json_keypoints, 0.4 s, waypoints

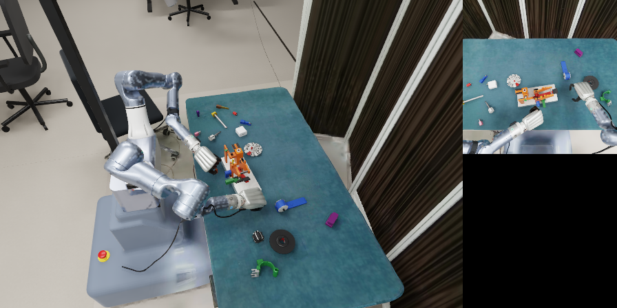R 413 -210 114, -10 59 -80, 98 21 3, 49, tips -24 92 115, -39 132 134, -34 77 77, -48 82 64, -65 80 58. L 305 17 84, 44 9 -89, 24 -97 2, 6, tips -6 103 107, 12 108 142, 13 82 71, 32 78 72, 49 80 66. Camera 225 -829 1142, 12 65 -75, 98 -19 -1
{"right": {"points": [425.6, -280.9, 209.7, 379.6, -216.9, 112.8, 447.0, -202.4, 114.9], "thumb": [-24.0, 91.7, 114.9], "index": [-39.4, 131.6, 134.5], "middle": [-34.3, 77.5, 77.1], "ring": [-47.5, 81.6, 64.4], "little": [-65.3, 80.3, 58.2]}, "left": {"points": [252.9, 5.8, 191.5, 308.6, 4.0, 84.4, 302.3, 29.6, 84.0], "thumb": [-6.4, 103.3, 106.7], "index": [12.0, 107.7, 141.9], "middle": [13.1, 81.6, 71.5], "ring": [32.4, 78.4, 72.2], "little": [49.3, 80.3, 65.6]}}

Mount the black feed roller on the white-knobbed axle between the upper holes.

{"right": {"points": [467.7, -344.1, 191.6, 399.2, -297.8, 96.1, 474.6, -278.9, 83.6], "thumb": [-24.3, 91.0, 115.7], "index": [-39.4, 132.7, 134.6], "middle": [-34.2, 77.5, 77.0]}, "left": {"points": [260.4, 87.4, 184.2, 319.0, 86.5, 77.5, 303.6, 124.7, 76.7], "thumb": [-5.8, 101.7, 110.6], "index": [12.1, 112.0, 143.7]}}
